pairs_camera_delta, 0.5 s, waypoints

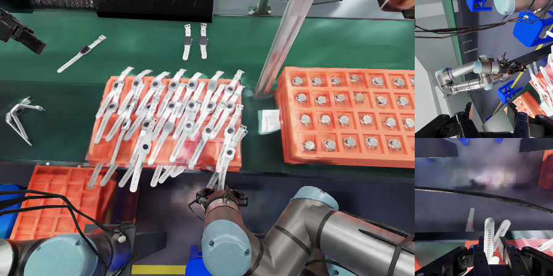R 41 153 632, 4 -8 100, -100 -7 3, 28. L -289 -153 332, 80 59 10, -5 -10 99, 59. Camera 710, -1 -39 -92

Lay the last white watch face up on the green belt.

R: position x=+1 y=+9 z=+36 rotation rx=-0.1 ry=+0.2 rz=-0.1 | L: position x=+0 y=+0 z=+0 rotation rx=+0.0 ry=+0.1 rz=+0.0 grip=-1
